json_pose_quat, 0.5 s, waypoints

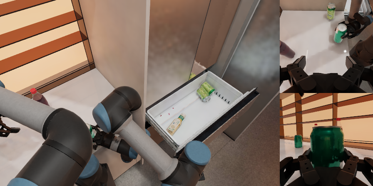R 217 279 375, 43 89 13, 90 -44 0, 61. L 168 527 609, 33 -53 -79, -85 -53 0, 85. Camera -296 42 1312, 63 -7 -78, -11 -99 0
{"right": {"position": [0.217, 0.279, 0.375], "rotation": [0.400, -0.561, -0.349, -0.635], "gripper": 0.061}, "left": {"position": [0.168, 0.527, 0.609], "rotation": [0.160, 0.826, -0.459, 0.286], "gripper": 0.085}}

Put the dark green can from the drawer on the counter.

{"right": {"position": [0.217, 0.278, 0.373], "rotation": [0.399, -0.562, -0.348, -0.635], "gripper": 0.085}}
